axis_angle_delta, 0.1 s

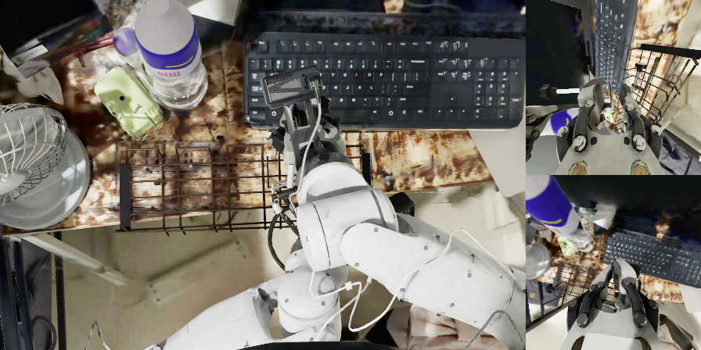R 499 -40 234, 78 18 -60, 22 -97 0, 3. L 427 -95 131, 82 -22 -54, -56 -9 -82, 23. Camera 188 15 1287, 20 -1 -98, -4 -100 0

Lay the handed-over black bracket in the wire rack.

right position: 0.0 0.0 0.0; rotation: 0.06 -0.50 0.86 0.1; gripper: 0.0
left position: 0.7 -0.1 -0.3; rotation: -0.24 -0.61 0.75 0.4; gripper: 2.4
